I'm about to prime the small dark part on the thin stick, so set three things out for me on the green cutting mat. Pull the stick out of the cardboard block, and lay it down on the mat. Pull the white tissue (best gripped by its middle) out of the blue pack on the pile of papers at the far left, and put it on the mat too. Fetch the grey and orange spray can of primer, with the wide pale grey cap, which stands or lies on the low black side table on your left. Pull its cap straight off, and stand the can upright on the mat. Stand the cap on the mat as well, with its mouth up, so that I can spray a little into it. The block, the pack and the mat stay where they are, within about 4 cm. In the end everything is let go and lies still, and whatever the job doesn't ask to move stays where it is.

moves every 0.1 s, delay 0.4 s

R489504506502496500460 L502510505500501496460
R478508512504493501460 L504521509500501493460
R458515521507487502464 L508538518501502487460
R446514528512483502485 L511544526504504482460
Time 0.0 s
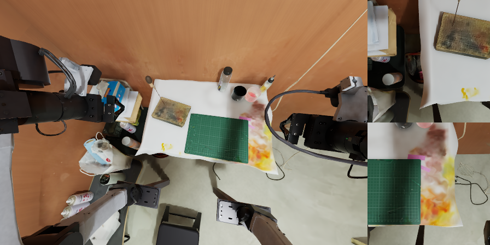C569 R572585274507588547599500484098 L436583295509587548599500483098

R437514534516481503492 L514549534507505477460
R434513540518481504500 L517549541509506475470
R431512544520481506500 L519551545511507473484
R429510547520481507500 L520552548511508472500
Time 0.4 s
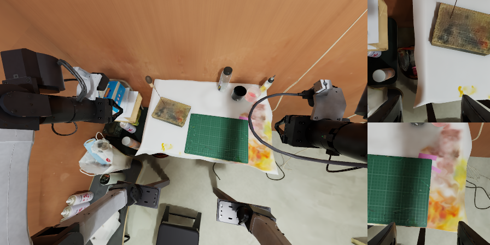C569 R564591278501588547600501495049 L436594296515589543598491484040

R428509548521481508500 L519552547512508472500
R427509550521482509500 L518550548513507472500
R425512550520482509500 L517544545513507473500
R423511550521483510500 L516538542512507475500
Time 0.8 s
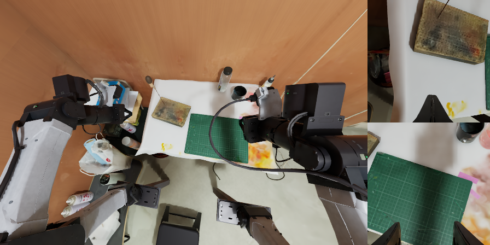C569 R539602288484582555597504522045 L440620304539583540592465483000

R422509549522483510500 L513524535512506479500
R421507549522483511500 L511515527511505483500
R421505548522483511500 L507502517509503488500
R420505547523483512500 L505495511507502492500
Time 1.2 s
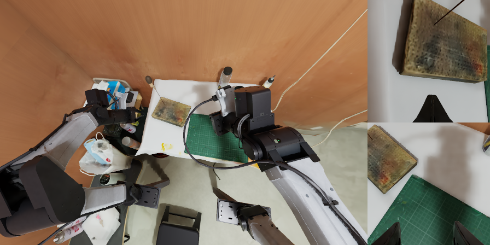C569 R516611300468573561590505543045 L444641315560569540579443479000

R423501544522484511500 L504493506505501494500
R426494542523484511500 L504495503503501495500
R439482537522487511500 L503497501501501496500
R451476531520490510500 L503497500500501496500
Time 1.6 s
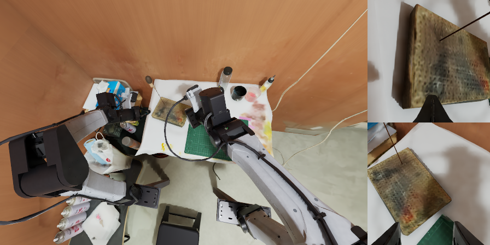C569 R493622312452562562581504558045 L446646321568559543572437472000

R469475520515493508500 L502498499500501497500
R480476513511495506500
R488480508508497504500
R490483506506498503500
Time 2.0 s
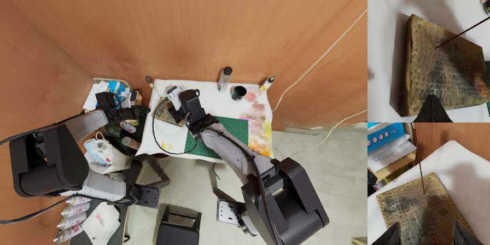C569 R475629321441551562573501568045 L446645322570557544571436470000

R491485505505498503500
R491486505505498503500
R492488504504498502500
R495494502502499501500
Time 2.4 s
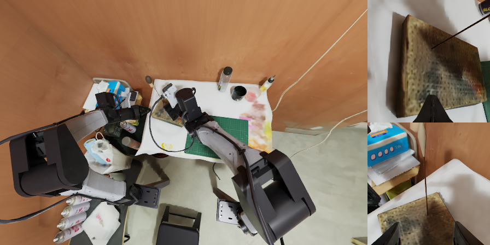C569 R472627323438546564572499570045 L447644321571555543569434470000

R497500500
R499503500
R500503500
hold
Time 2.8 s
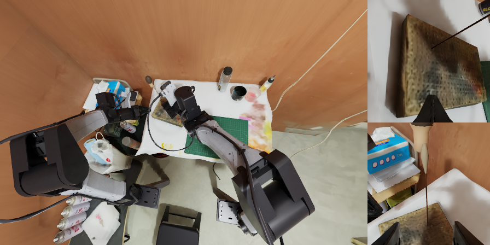C569 R470622325436541565571498571045 L447645321571555543569434470000

hold
hold
R495503506500500500485 L508504506
R489507513500499500485 L517508511
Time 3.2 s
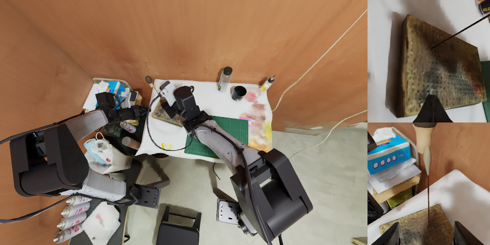C569 R469623324436542565570498571045 L447645321571555543569434470000

R480514521500499500492 L527514519500501500500
R475520525 L535517524
R476520522500498500500 L527518523
R480516519 L516516522504499502500
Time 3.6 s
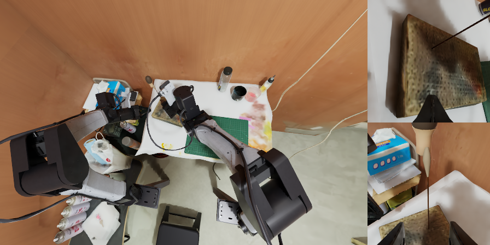C569 R468623326436541565570498571031 L448645322572555543569433471000

R487510514 L505511519506498503500
R491505510 L501509515506498503500
R496504505 L498508511504498504500
R499505501 L498508507502498504500
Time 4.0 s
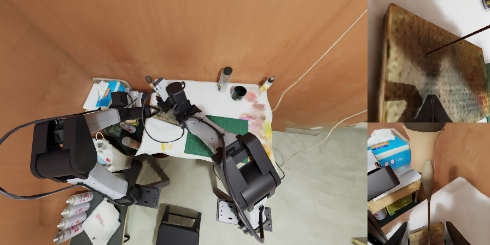C569 R460629334434541564569498573031 L458653325574555538567431471000

R500506500 L498508505501498504500
R501506499 L498509504500498504500
R501506499 L498509504500498504500
R501506499 L498509503500498504500
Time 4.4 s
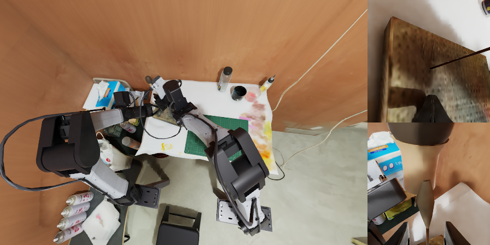C569 R458629337434539564569497573031 L458653328574553541566432468000

R501506499 L499508502500499504500
R501506499 L499508501499499503500
R501505499 L499508500499499503500
R501503500 L498507500498499503500
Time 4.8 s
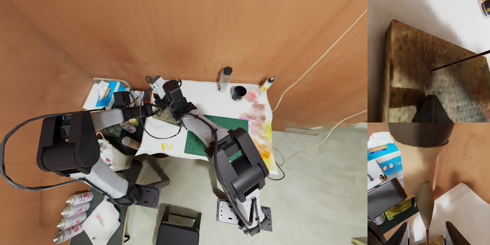C569 R458629337434539564569497573031 L458653329574552542566432468000

L498507499498499503500
L498507498498499502500
L498507497497499502500
L498507497497499502500
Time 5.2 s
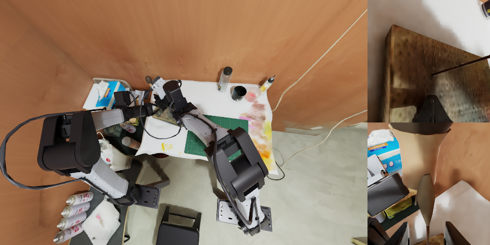C569 R458631337434540563569498573031 L459653329574552543567433467000

L498507497498499502500
L498507497497499502500
R500500500500500500470 L498507497497499502500
R500500500500500500470 L498507497498499502500
R500500500500500500488 L498507497498499502500
L498507497498499502500
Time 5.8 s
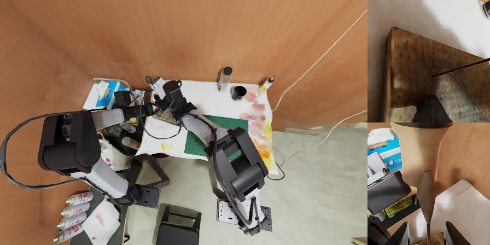C569 R458631337434541563569498573031 L459653330573553543567434467000

L498507497497499502500
L498507497497499502500
R499496500 L498507497497499502500
R499492500 L498507497498499502500
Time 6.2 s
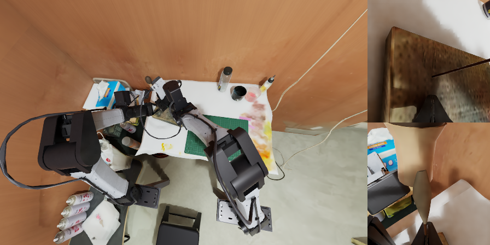C569 R458631337435541564569497572001 L459653330573553543567434467000

R498482500 L498507497498499502500
R497472501 L498507497497499502500
R496465501 L498507497497499502500
R495458500 L497507497497499502500
R496462499503499502500 L497507496497499501500
R498470497502499502500 L497507496497499501500
R500474496502499502500 L497507496497499501500
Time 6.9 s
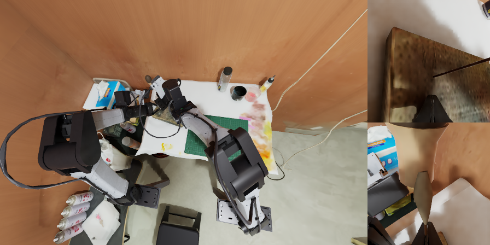C569 R458629338436544563569498572001 L459653330573553543567434466000

R500473497503499502500 L497507496497499501500
R499471498504499503500 L497507496497499501500
R499469499505499503500 L497507496497499501500
R499470499505499503500 L497507497497499501500
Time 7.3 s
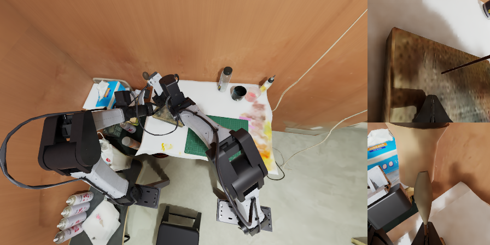C569 R457627338436545562569498572001 L459653330573553543567434466000

R499475499504500503500 L497507496497499501500
R499487500502500502500 L497507496497499501500
L497507496497499501500
R499507500 L497507496497499501500
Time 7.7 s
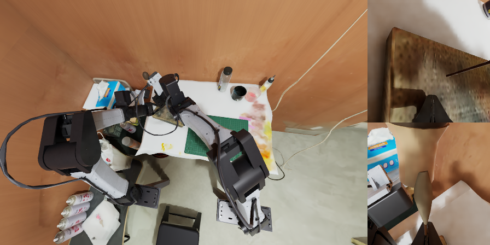C569 R457623338435543563569498573001 L459653330573553543567434466000

R499508500 L497507496497499501500
R500508500 L497507496497499501500
R500508500 L497507496497499501500
R500508501 L497507496497499501500
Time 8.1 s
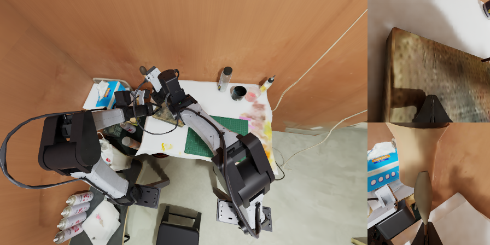C569 R457618337434540564569497573001 L459653330573553543567434466000

R500508501 L497507496497499501500
R500508501 L497507496497499501500
R500507500 L497507496497499501500
R500507501 L497507496497499501500
R509507497498500494500 L490497493497497501500
R518507493496500489500 L484487489497495501500
R535508485493499480500 L468472486499491503500
R549506479491499472500 L453459483501488504500
R563500473491498467500 L437461495506487506500
R573497471492497465500 L432466510511489507500
R576502469491495464500 L432480522513493509500
R577511466490493464500 L431486530514495511500
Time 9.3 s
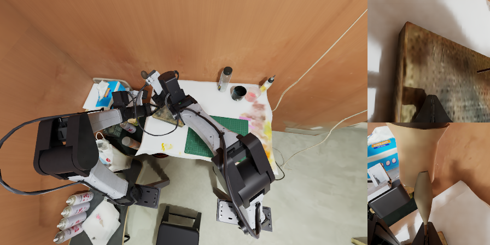C569 R461625334439554558566494575001 L451652327566559547574437477000

R577520464488492464500 L431489534514497512500
R577525462487491464500 L431489534514498513500
R577530459486491465500 L429483534515499514500
R577533457484490465500 L428479534515500515500
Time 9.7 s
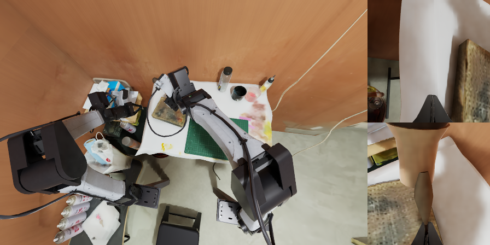C569 R480626327458575552560480578001 L426650332549564559584448487000

R575532459483490464500 L427477533515500516500
R574529461482489464500 L428477532514500516500
R569529464482489464500 L428478532513501516500
R566535463479489464500 L428480532512501516500
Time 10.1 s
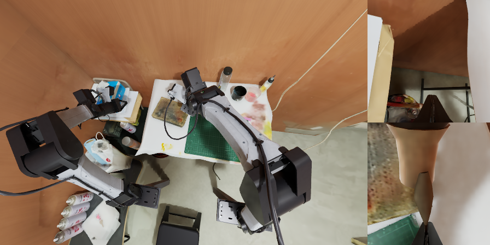C569 R501636320481590540547473584001 L401653341533567566593463491000

R553541468480490470500 L433481530511502515500
R542546471481492475500 L439482527510502514500
R530537476486494483500 L455481521509503510500
R521526481490496489500 L467480517508504508500
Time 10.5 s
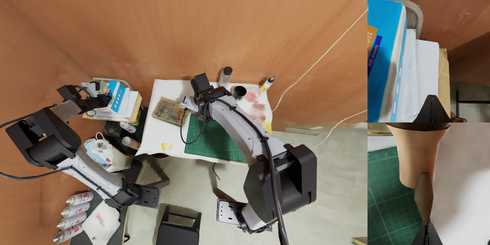C569 R518643313506596529530471591001 L375654352517567572598482494000

R515513486494497493500 L484478510508505504500
R512507489495498495500 L494476507508505502500
R512505488494499495500 L500476505508505500500
R512505487494499495500 L501475505508505499500
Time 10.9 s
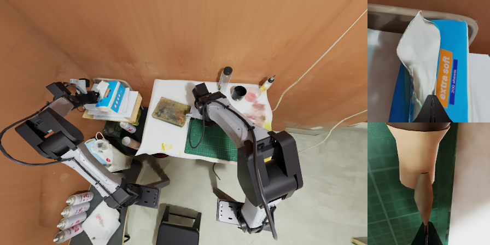C569 R525655309521596518520477595001 L357656358505567574600496497000

R512505486493499495500 L502475505508505499500
R512505486493499495500 L502475506508505499500
R511505487493500496500 L502475506508505499500
R509504488494500497500 L502476506508505499500
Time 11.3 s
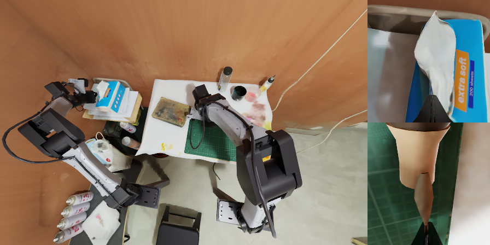C569 R525656310521596521520475595001 L355656359504567574600498497000

R506503492496500498500 L503479505506504499500
R502501495 L504483505505503500500
L503486504504502500500
L502488503503501501500
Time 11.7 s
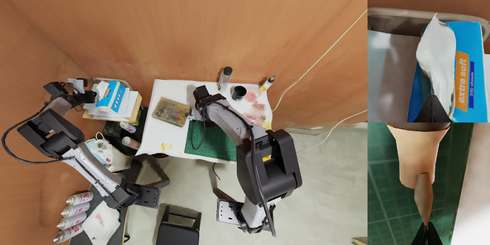C569 R528657308524596517518479596001 L355655359506565575600497495000

L501489502
L500491502
L500495501
hold
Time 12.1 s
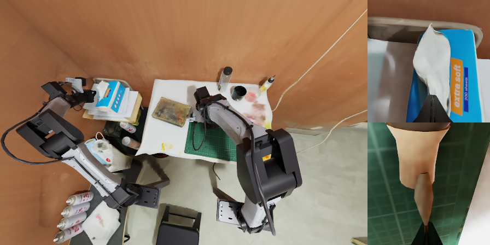C569 R529657306525596514518481596001 L356653360509563577600496492000

L501506498
L501506498
L501506498
L501506498
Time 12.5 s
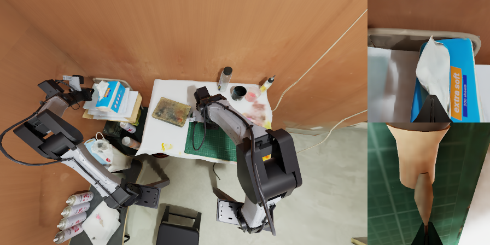C569 R529657306525596514518481596001 L355649360508561579600498492000

L500506498
L500504499
L499503499
L499503499
L499503499
R500499501501500500525 L500503500499500500540
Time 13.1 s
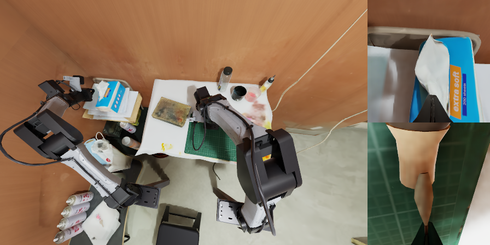C569 R529657306525596514518481596001 L355650360508561579600498492000

R500500501501500500525 L500503500499500500540
R500500501501500500517 L500503500499500500540
L499502499499500500528
L500502500499500499520
L500502500499500499507
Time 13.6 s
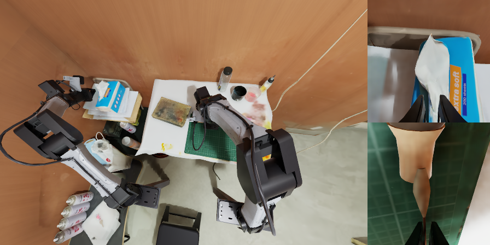C569 R528657307525596515518480596024 L355650360508561579600498492039

hold
hold
hold
R501485500 L501507504
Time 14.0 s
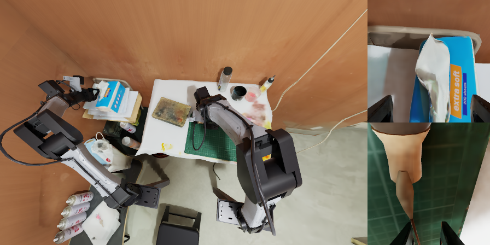C569 R528657307525596515518480596024 L355650360508562578600497492066

R501472500500501501500 L502512507
R512458495502506509500 L504520512500501500500
R521446492505511517500 L505528517
R535446486508517525500 L507533521
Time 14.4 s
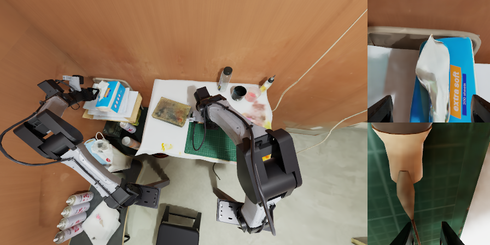C569 R529657306525596515518480596024 L355649360508562578600498492066

R542457478509520529500 L508533524
R539468474508520532500 L506528523
R534470478509519534500 L503523520
R530465483512519535500 L501517516
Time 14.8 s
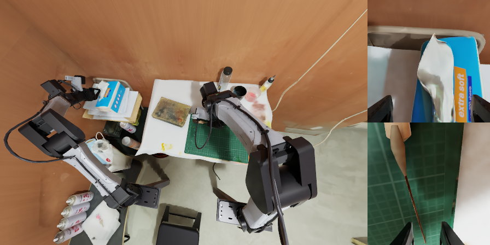C569 R536645305517597517530478593024 L355655363508562578600498491066

R529460486514518536500 L500513513
R525461486514516534500 L500512510
R521464487514514532500 L502511508
R510472489511509527500 L503511506
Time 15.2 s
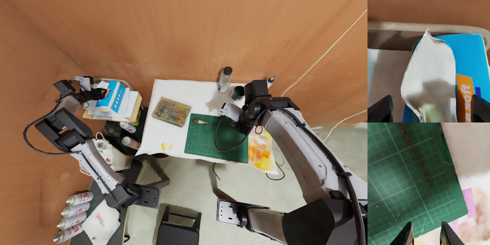C569 R555636295494597522559485580024 L357662369509563578600498490066

R503477491510506522500 L503510504
R495483496508501515500 L503508504
R490487499506498510500 L503508503
R489489501505497507500 L503508503
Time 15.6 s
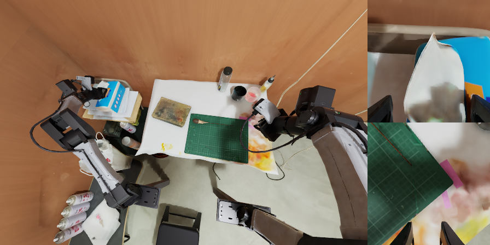C569 R569626290476589538579495561025 L356663371508562578600499491066

R490490501504498505500 L503508503
R491491501504498504500 L503507503
R492491501503498504500 L502504502
R494493501503498503500
